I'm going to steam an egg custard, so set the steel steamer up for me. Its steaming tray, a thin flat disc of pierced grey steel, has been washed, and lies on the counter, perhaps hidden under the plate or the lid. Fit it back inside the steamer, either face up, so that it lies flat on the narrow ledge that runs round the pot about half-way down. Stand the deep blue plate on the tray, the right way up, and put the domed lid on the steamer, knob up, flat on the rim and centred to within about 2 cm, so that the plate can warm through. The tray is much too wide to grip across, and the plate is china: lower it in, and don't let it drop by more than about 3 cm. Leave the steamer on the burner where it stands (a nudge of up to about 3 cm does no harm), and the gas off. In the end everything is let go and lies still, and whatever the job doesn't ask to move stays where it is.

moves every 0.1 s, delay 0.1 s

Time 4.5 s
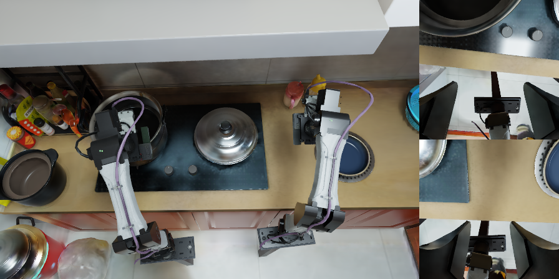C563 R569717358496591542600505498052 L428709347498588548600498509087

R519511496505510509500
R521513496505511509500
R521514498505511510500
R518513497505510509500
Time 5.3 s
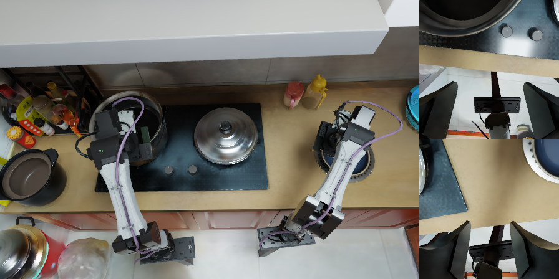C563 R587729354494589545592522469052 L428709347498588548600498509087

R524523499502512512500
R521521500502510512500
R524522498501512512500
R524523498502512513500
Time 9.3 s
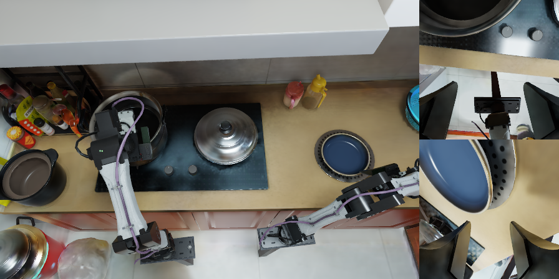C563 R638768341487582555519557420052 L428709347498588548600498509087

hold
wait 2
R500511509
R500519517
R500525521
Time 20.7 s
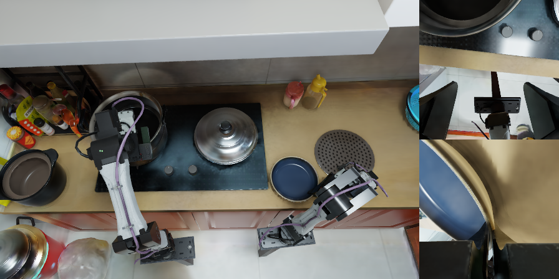C563 R589784332458582538561557445003 L428709347498588548600498509087

hold
hold
hold
hold
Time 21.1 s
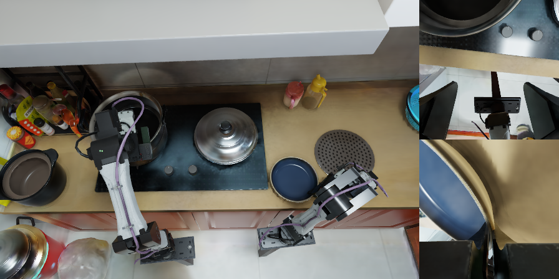C563 R588784332457582537561557445003 L428709347498588548600498509087

hold
hold
R502498501501500500540
R503496500501500500540
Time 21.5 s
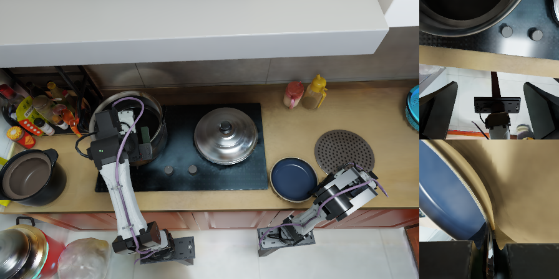C563 R588783331457582537561557444008 L428709347498588548600498509087

R511485496501500498540
R522476492502500495534
R531464491503500492528
R534459490503499490513
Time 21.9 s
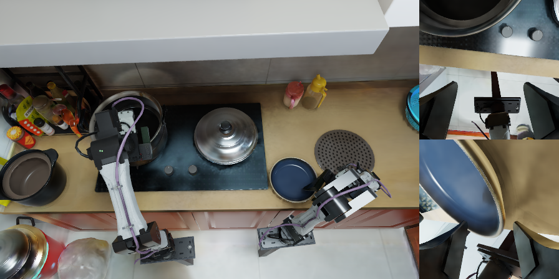C563 R587777330454581537557559442067 L428709347498588548600498509087

R528473501501499484500
R522490512498501478500
R522506525496503474500
R528516537495505470500
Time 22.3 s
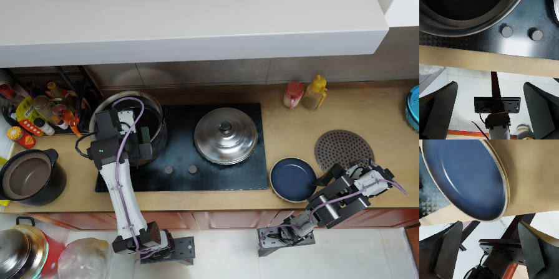C563 R592766331463584540562554443074 L428709347498588548600498509087

R532519530497506475500
R540517534499508474500
R546513539501510472500
R546510542502508471500
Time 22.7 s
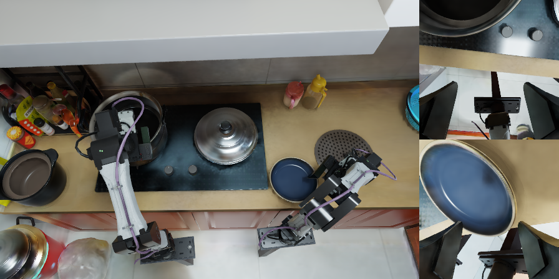C563 R592769339476590535568542439074 L428709347498588548600498509087

R547507548503508470500
R550505551504510469500
R552503554505510469500
R554501560506510468500
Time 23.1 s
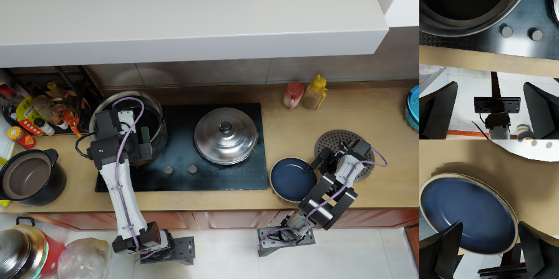C563 R594771348492594533571529436074 L428709347498588548600498509087

R557500563507511468500
R552499552507510473500
R549497548507510474500
R550496551508510473500
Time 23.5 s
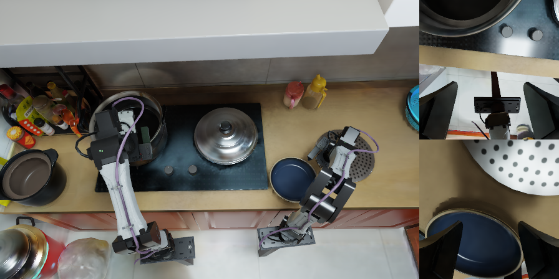C563 R598772359508594533572517433074 L428709347498588548600498509087

R550496561508510470500
R550495563509510470500
R551493565510511469500
R552491564510511469500
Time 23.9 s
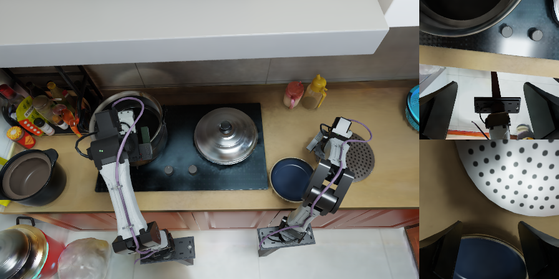C563 R602774369523592531572505430074 L428709347498588548600498509087

R551490562510511469500
R545490551510509474500
R542489545510509476500
R540489542510509478500
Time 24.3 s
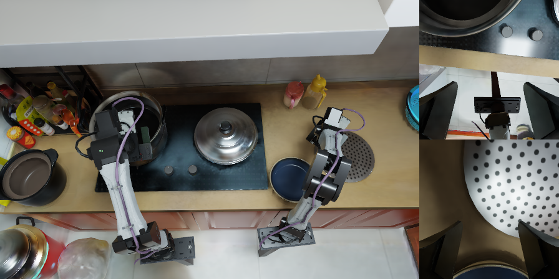C563 R607775379539587530569494428074 L428709347498588548600498509087

R538489544510508478500
R535490542510507479500
R533490539510507481500
R532489537510507482500
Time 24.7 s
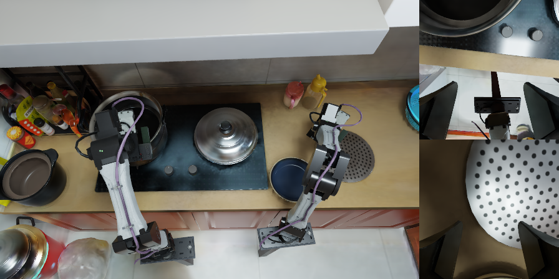C563 R610775385547583529566488426074 L428709347498588548600498509087

R532489536511507482500
R530489535511506483500
R529490535510506483500
R529490533510506484500
